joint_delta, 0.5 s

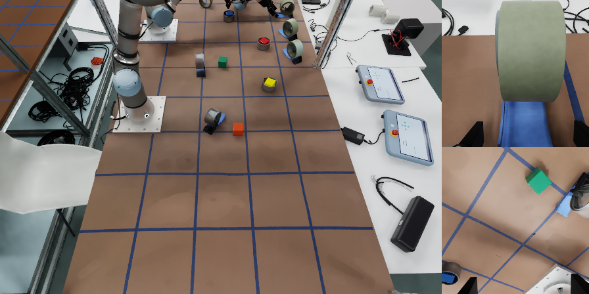R joints 111 -67 64 -78 -67 73, 499 68 335, -29 31 -90, -80 -60 5, 88. L joints -64 -144 -89 9 71 17, 842 542 21, 75 1 -66, 1 -100 0, 88. Camera 430 -1154 989, -1 50 -86, 100 0 -1

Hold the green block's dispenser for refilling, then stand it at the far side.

R500500500500500500501 L509539452507494506500
